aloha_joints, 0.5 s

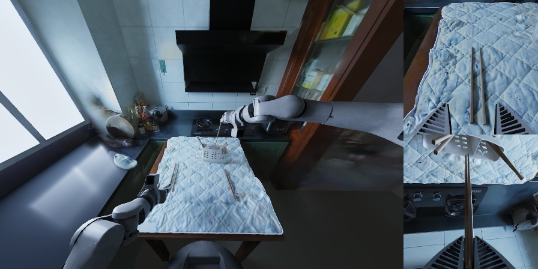R joints 42 -65 -96 -125 -62 12 49, 691 -112 379, 82 23 -53, -18 97 14, 10. L joints 86 11 -2 -149 -25 63 19, 435 232 102, 75 0 -67, 0 -100 0, 60. Base. Camera 53 23 699, 84 0 -55, 0 -100 0
[1.506, 0.200, -0.042, -2.599, -0.431, 1.093, 0.329, 0.50, 0.737, -1.137, -1.669, -2.174, -1.077, 0.212, 0.855, 0.09, 0.000, 0.000, 0.000]

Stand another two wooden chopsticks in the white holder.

[1.506, 0.200, -0.042, -2.599, -0.431, 1.093, 0.329, 0.51, 0.689, -1.120, -1.694, -2.163, -1.132, 0.167, 0.842, 0.00, 0.000, 0.000, 0.000]
